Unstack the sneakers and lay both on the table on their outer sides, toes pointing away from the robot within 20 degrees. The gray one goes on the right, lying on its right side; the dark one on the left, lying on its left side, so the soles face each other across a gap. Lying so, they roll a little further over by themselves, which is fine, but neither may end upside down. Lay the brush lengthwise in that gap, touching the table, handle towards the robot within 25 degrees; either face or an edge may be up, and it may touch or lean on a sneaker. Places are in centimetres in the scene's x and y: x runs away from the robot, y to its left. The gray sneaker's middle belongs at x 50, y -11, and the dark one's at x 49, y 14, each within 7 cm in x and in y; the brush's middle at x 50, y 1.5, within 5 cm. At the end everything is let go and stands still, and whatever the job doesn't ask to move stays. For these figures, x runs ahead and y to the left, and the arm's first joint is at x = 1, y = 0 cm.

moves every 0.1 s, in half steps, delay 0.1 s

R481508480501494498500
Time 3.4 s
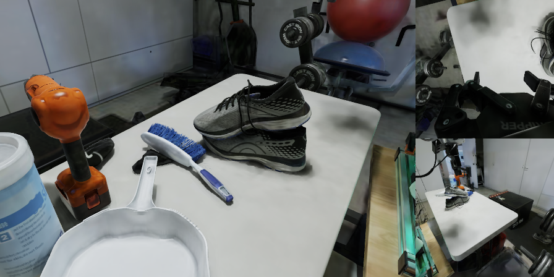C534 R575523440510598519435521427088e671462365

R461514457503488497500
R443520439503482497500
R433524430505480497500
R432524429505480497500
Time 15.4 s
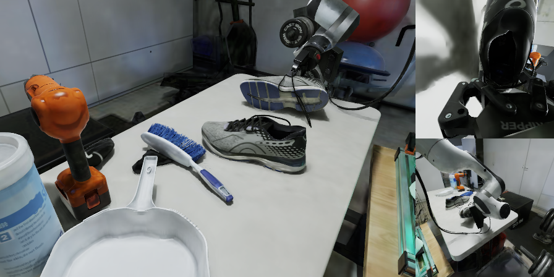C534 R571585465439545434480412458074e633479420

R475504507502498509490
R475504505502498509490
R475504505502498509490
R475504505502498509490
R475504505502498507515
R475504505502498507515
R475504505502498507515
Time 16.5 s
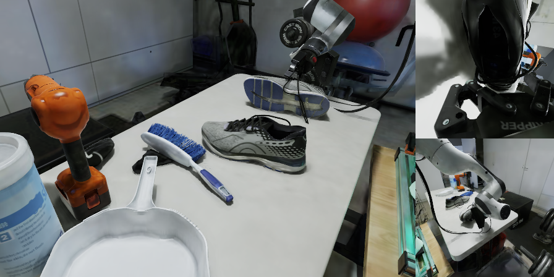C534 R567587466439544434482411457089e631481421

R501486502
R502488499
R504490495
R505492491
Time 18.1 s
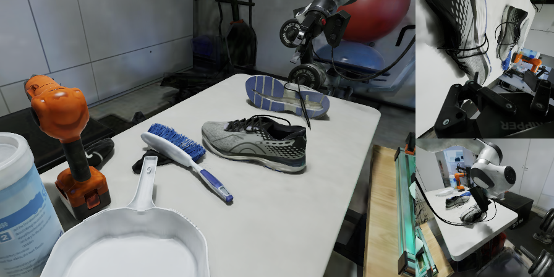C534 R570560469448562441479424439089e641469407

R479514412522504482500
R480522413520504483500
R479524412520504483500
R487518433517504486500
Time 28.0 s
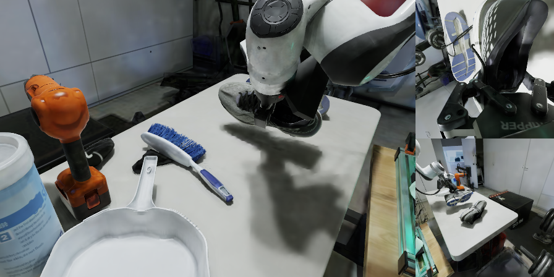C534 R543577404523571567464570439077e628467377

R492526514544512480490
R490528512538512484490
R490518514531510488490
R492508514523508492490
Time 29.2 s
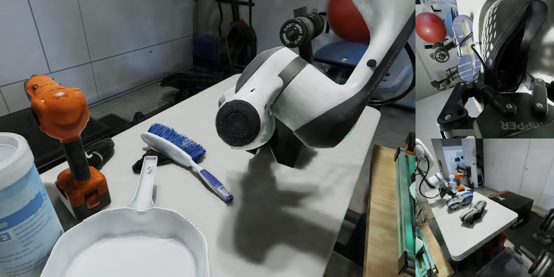C534 R543589405534547582471588461077e606481380

R497496516507506498490
R499496516507506498490
R499496516505504497490
R499496516505504497490
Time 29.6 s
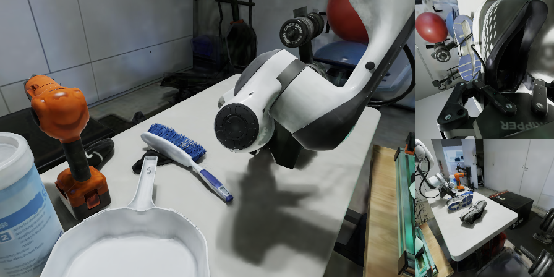C534 R542589405534546582471588462077e605482380

R500496515505504497490
R500496515
R501496511
R500496506
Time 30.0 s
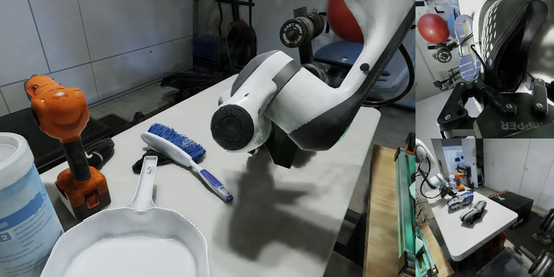C534 R542590406535545582471589464077e604483380

R501494502
R501494502
R501494502
R502494501500500500514
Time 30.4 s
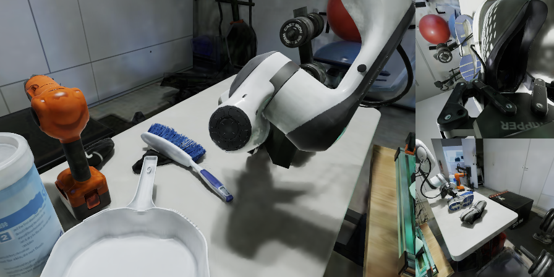C534 R542590407536544582471589465077e604483380

R502494501500500500511
R501494498500500500511
R501494498500500500507
R499494496
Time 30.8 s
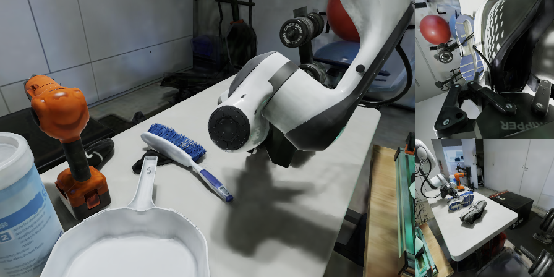C534 R542590407536544582471589465089e604483380

R500494494
R499494496
R501494496
R501496496
R503496497
R503496497
R492486477
R484476456
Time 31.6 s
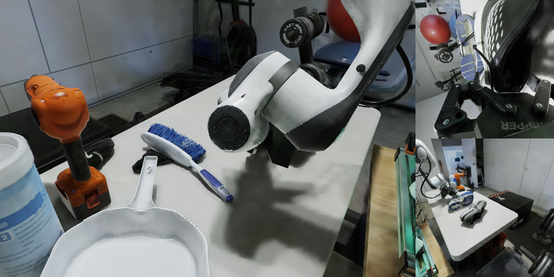C534 R542589407536544582471589465088e604483380

R474466440496500501500
R469464430491502502500
R461466434479504508500
R457466443469508512500
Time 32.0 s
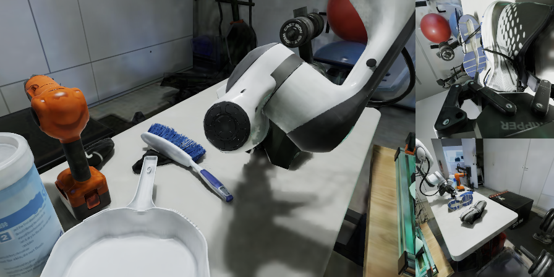C534 R538584399534545583469588465088e604483377

R451462454459510517500
R445462460452510521500
R438468463447508524500
R436474464444508525500
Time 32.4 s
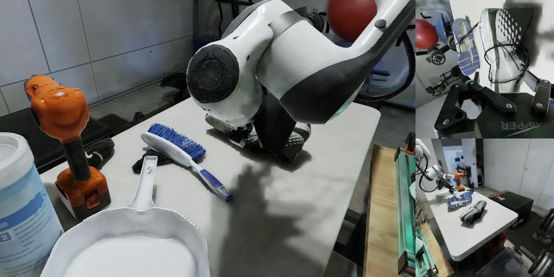C534 R531576391533560573461579453088e607480377

R434484461444506527500
R431492458444506527500
R427504457446506527488
R425510457446508527488
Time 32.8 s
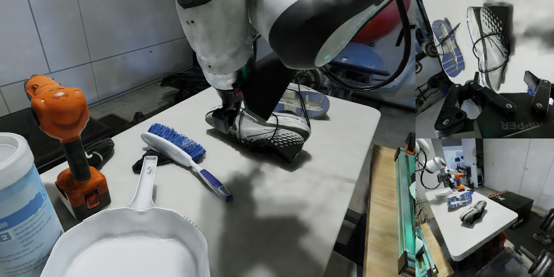C534 R522571385526580554449559437087e612477380

R422524455446508527478
R419532457446508527487
R420536459450506527476
R427538463455506524485
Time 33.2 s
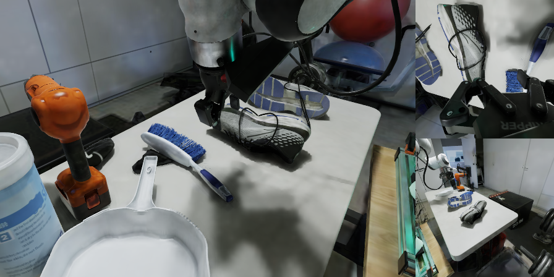C534 R512573379516593532440535428065e613476383

R436538468461506519488
R455534476471504512495
R460530480474504511488
R462528480476502511488
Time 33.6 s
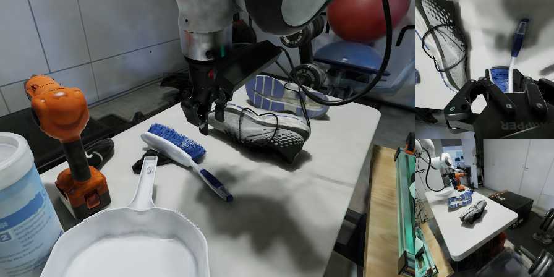C534 R505576375509598517436519425051e612477386

R462524482478502512490
R464524487478502510500
R468522488481504509500
R470522489481504509500
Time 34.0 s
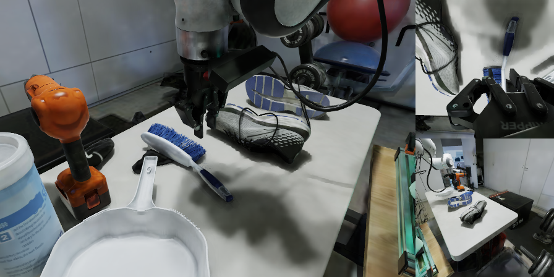C534 R501577373505599510435511425039e611478387

R470522489481502509500
R470520489483502509500
R475520492486502506500
R481518494488502505500
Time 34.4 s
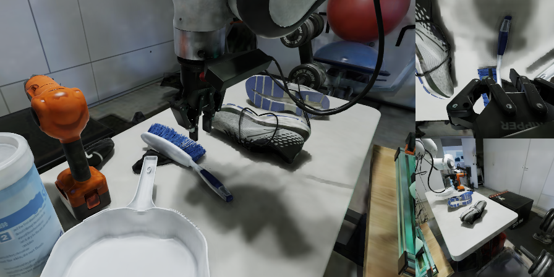C534 R498578371502600505434505425039e611478388

R485514495491502503500
R484512497491502503500
R486512498491502503500
R485512500491502503500
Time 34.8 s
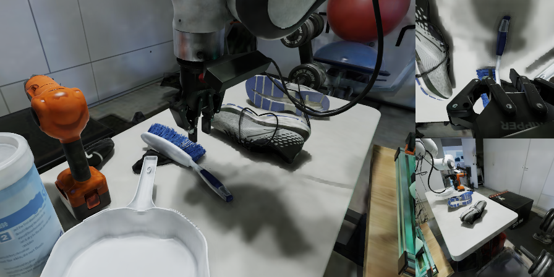C534 R498579371502600504434504425039e610479389

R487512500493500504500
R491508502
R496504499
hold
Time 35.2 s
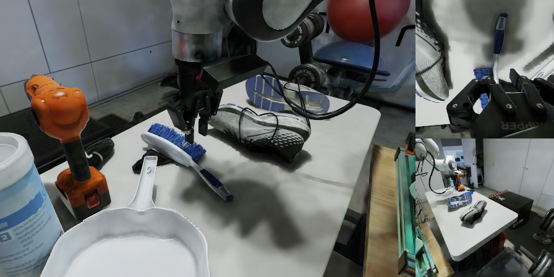C534 R496580371500600500434500425039e610480390

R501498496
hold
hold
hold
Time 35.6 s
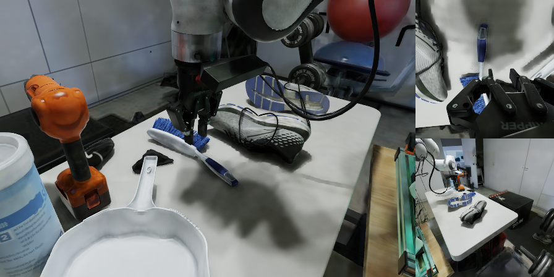C534 R496580370500600500434500425039e609480390

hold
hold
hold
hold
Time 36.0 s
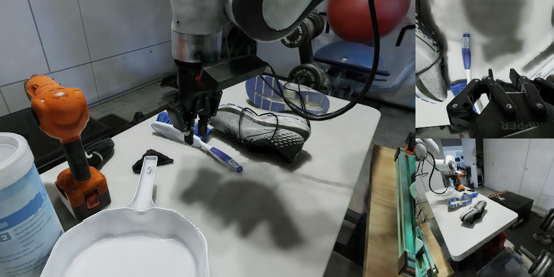C534 R496580370500600500434500425039e610480390

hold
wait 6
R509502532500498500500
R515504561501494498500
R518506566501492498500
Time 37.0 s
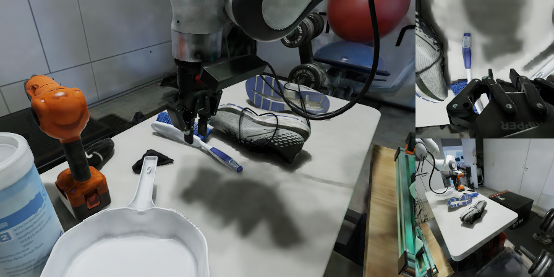C534 R496580372500600500434500425039e610480391

R523508576500490500500
R527510577498488499500
R523508561498490499500
R522518557498490499500
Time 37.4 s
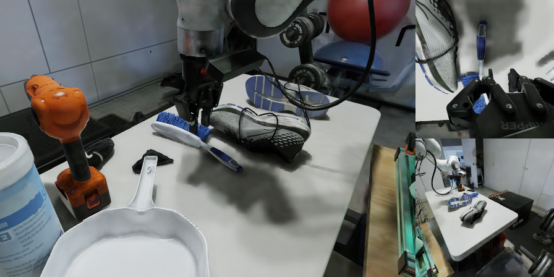C534 R498581384501600501438501422039e612479393

R520528552499490502500
R518548539499492502500
R517562528
R511570514
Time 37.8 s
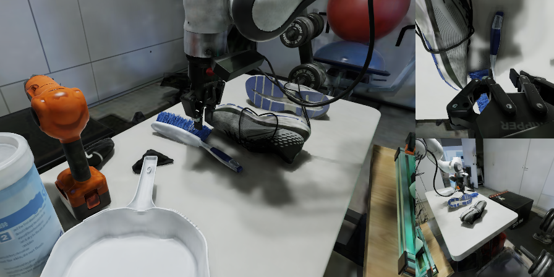C534 R500585393500600501441501420039e613479396

R506572502
R499568498
R495550496
R492544498
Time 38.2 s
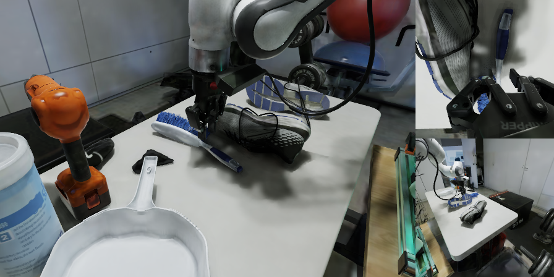C534 R502593394500600500441500419039e612480397

R492538498
R492536498
R492536498
R493536496
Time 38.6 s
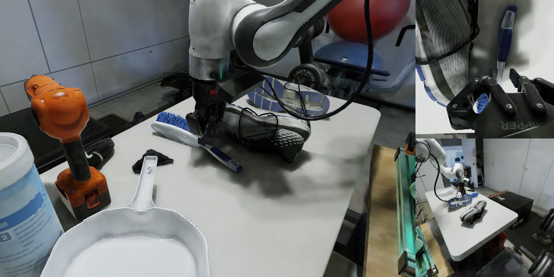C534 R502597394500600499442500419039e611481398

R493536496
R493536496
R493530496
R492524498502500501460
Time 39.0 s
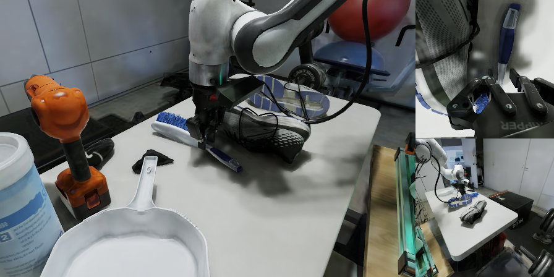C534 R502601394500600499442500418039e610482398

R492518498502502501460
R492516498502502501462
R491514495502502501472
R491514495502500501481
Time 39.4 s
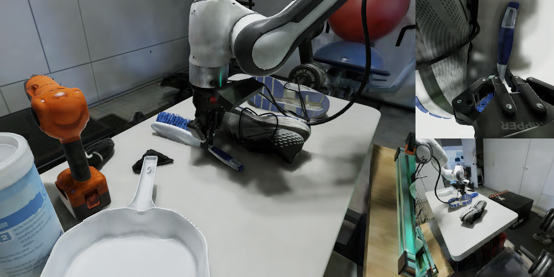C534 R503601394501600499442500418017e609483399

R491514495502502501485
R491514495502502501485
R493514496502502501485
R493514496
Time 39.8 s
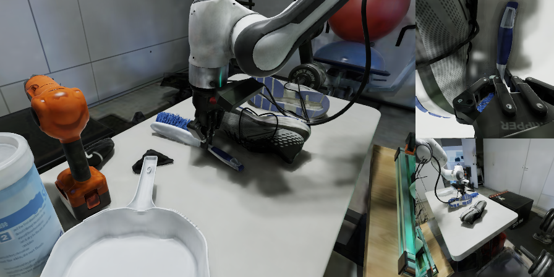C534 R502601394500600500442501418015e609483398

R493514496
R495514496
R495514496
R495514496
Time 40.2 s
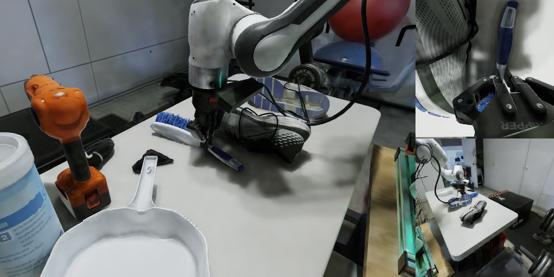C534 R502601394500600501442501418015e609483398

R495514496
R495514496
R495514496
R495514496
R495514496
R495514496
R495514496
R486490483
R478468468
R478428468
R484390476
R495358488
R508336494
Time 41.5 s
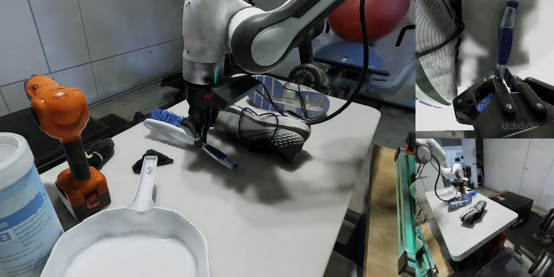C534 R498595390498600501442500418015e609482396

R525338501
R538348505495496494490
R561378519495494494490
R580406533495494494490
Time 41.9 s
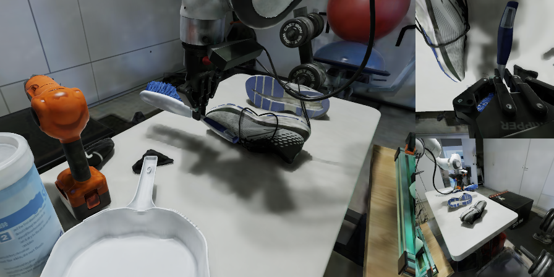C534 R497575391498600502440500420015e614477393

R577436529495494494490
R593460532495494494490
R603476533497492495490
R612482536497492495490
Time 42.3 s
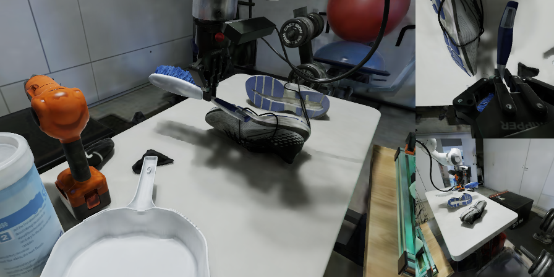C534 R504567397498600501441500419015e622472391

R617482542499492498490
R614482543500494500490
R614482545500494500490
R589484531
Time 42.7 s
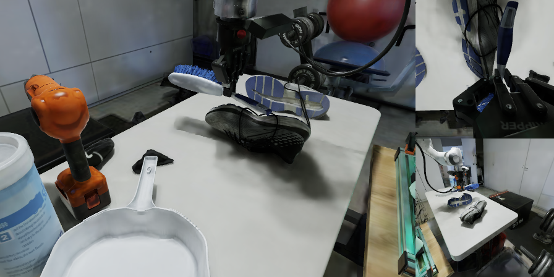C534 R517567404501600500442500418015e630467387

R588484533
R588486533499494504490
R599486540499494504490
R580486533499494504490
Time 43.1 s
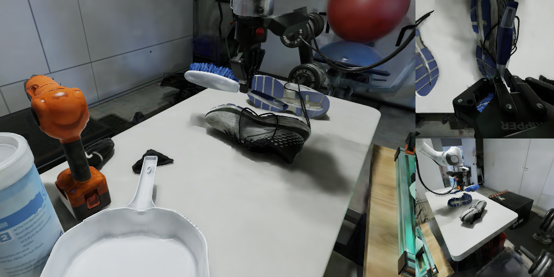C534 R528567410502600500443501418015e637464382

R582484533501494502490
R584486532501494502490
R593486538499494504490
R575486527499496504490
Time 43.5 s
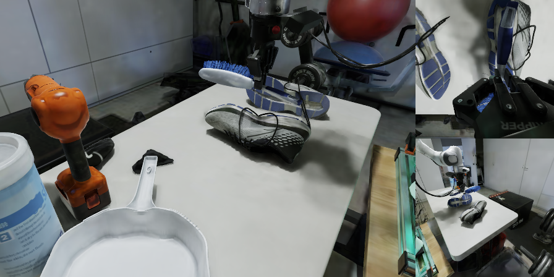C534 R538567416502600500444501417015e643462378

R579494530499496504490
R581502531499494504490
R577506529499494504490
R571528528499494504490
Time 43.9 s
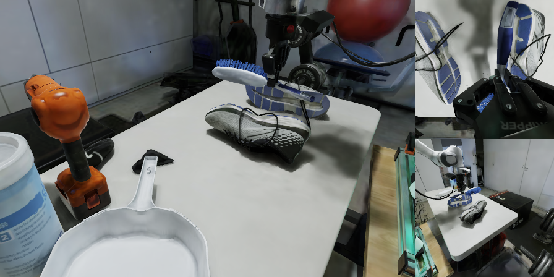C534 R547568422502600500445501417015e648462374

R563548521501496504490
R547546510499496504490
R535560502
R521568500
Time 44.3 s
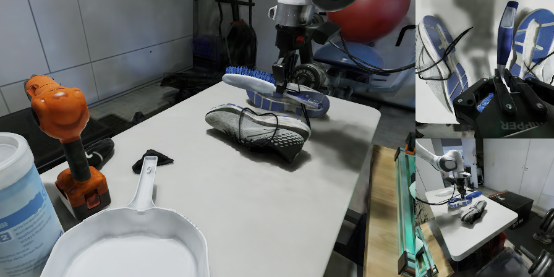C534 R555575426502600501445502416015e650461373

R513580500
R509586498
R506582500
R504570499
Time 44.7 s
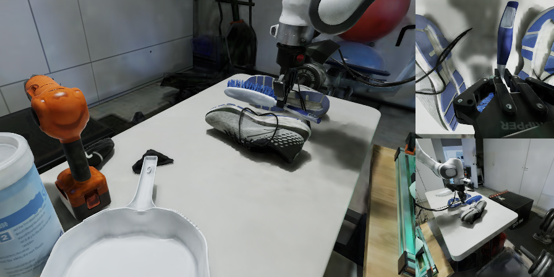C534 R556586426501600500445500417015e647462376

R502554501
R502542501
R501526502
R503520503
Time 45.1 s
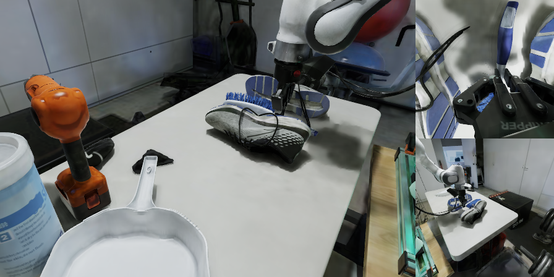C534 R556596425500600499446499416015e643463381

R503516503
R505516504
R506516502
R506516502
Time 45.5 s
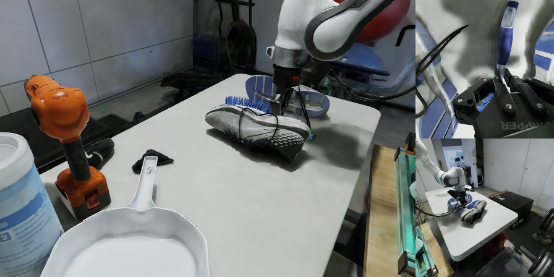C534 R556599425500600499447499415015e641463383

R506516502
R505510504
R506504502
R508502502
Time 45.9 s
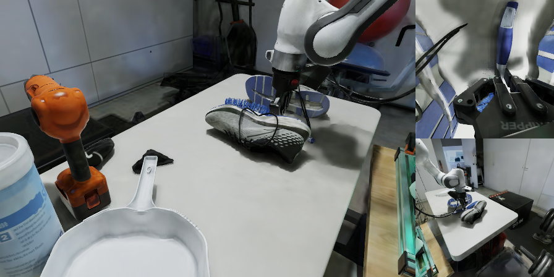C534 R556601425500600499447500415015e640464385

R508502502
R508502502
R508502502
R508502502
R508500502
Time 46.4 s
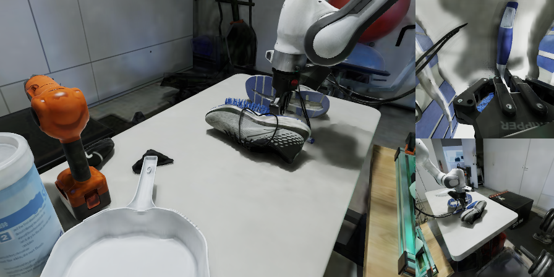C534 R556601426500600500447500415015e640464385

R508500500
R508500500
R508500500
R508500500500500500525
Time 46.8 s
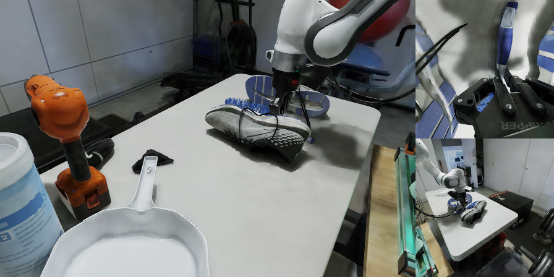C534 R556601426500600500446500416015e640464385

R506500500500500500525
R506500500500500500524
R500496500502500501516
R494492500502498501507
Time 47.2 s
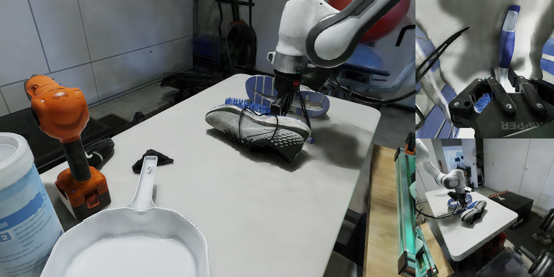C534 R558602426501600499446500416036e640464385

R492490500
R492492498
R492494498
R495496496
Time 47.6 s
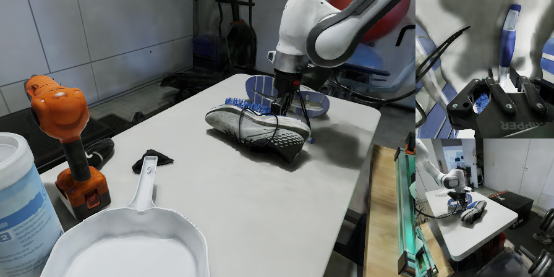C534 R558602426500600500446500416039e640464385

R495498496
hold
hold
R500462500
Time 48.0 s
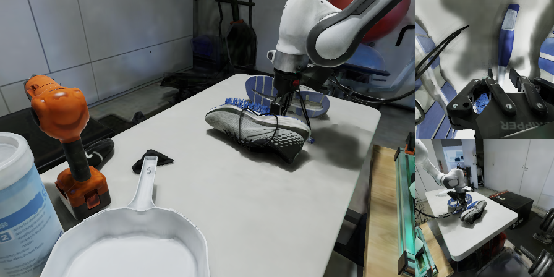C534 R557601426500600501447500415039e641463384

R500424500
R502388499
R506366495
R511358491496498501507
